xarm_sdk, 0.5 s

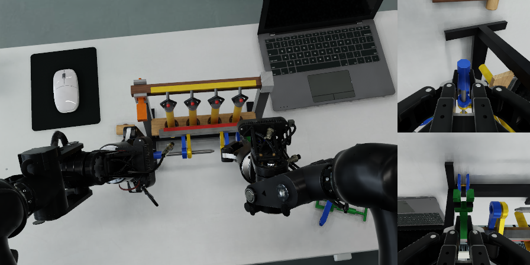R 441 -83 146, 58 0 -82, 1 100 0, 11. L 432 127 133, 33 -37 -87, 93 -1 36, 16. Camera 93 54 1212, 33 -3 -94, -9 -100 0
right.set_servo_cartesian([440.8, -82.9, 146.1, 179.7, 35.4, 179.3])
right.set_gripper_position(107)
left.set_servo_cartesian([431.6, 127.2, 132.7, 157.5, 20.0, 81.3])
left.set_gripper_position(155)

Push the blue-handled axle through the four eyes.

right.set_servo_cartesian([440.8, -82.8, 146.1, 179.7, 35.3, 179.3])
right.set_gripper_position(0)
left.set_servo_cartesian([430.6, 108.6, 132.6, 157.7, 20.0, 81.2])
left.set_gripper_position(0)
